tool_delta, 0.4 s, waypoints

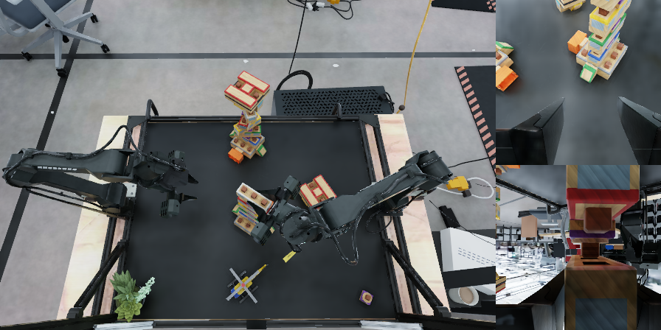R 15 755 245, -77 33 54, -57 1 -82, 31. L -164 820 291, 70 71 -1, 0 0 -100, 45. Camera 1010, 0 91 41, 100 0 0

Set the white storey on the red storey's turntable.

R510502502500500499469 L499500500500500500501
